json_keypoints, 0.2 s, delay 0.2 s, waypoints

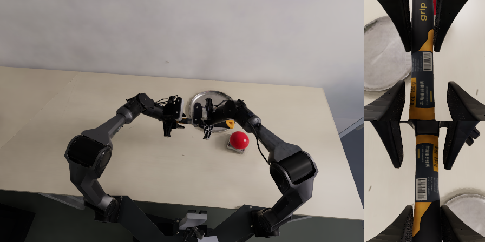R 344 -20 182, 22 50 -83, 97 -1 25, 27. L 340 45 185, 17 -67 -72, -97 3 -25, 44. Camera -112 27 959, 50 2 -86, 8 -100 2
{"right": {"points": [317.4, -80.7, 282.0, 321.2, -19.8, 176.0, 367.0, -20.4, 187.9]}, "left": {"points": [319.6, 125.2, 271.6, 308.5, 45.6, 176.8, 370.7, 43.7, 193.0]}}

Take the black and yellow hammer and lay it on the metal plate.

{"right": {"points": [317.0, -80.7, 281.4, 334.0, -20.2, 178.7, 353.3, -20.5, 183.7]}, "left": {"points": [322.4, 121.6, 263.1, 334.2, 41.1, 174.4, 353.5, 40.8, 179.5]}}
